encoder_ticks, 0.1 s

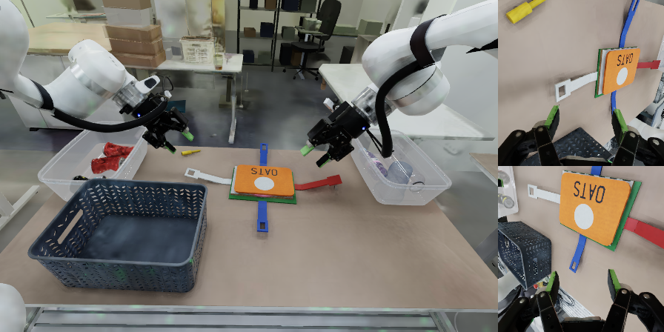R joints 21 -5 -10 -130 44 118 -23, 470 -176 159, -9 63 -78, 18 -76 -63, 70. L joints 19 8 -27 -117 -43 120 23, 558 201 130, -5 -67 -74, -5 -74 67, 70. Camera -82 23 555, 79 -4 -61, -1 -100 5
2288,1989,1929,574,2552,3396,1787,70,2266,2144,1743,719,1555,3417,2305,70

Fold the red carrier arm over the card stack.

2291,1990,1941,606,2451,3379,1801,70,2266,2144,1743,719,1555,3417,2305,70
